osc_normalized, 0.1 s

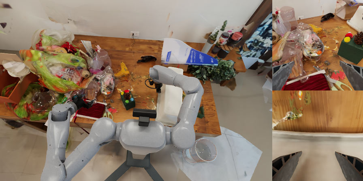R 465 -140 94, -1 -26 -97, 100 -5 0, 59. L 256 392 257, 74 -33 -58, -40 -92 0, 83. Camera -169 26 1181, 49 3 -87, 8 -100 1

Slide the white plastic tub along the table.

[-0.002, 0.018, -0.001, 0.028, 0.002, 0.014, -0.41, 0.004, -0.014, -0.011, 0.000, 0.002, -0.015, -1.00]
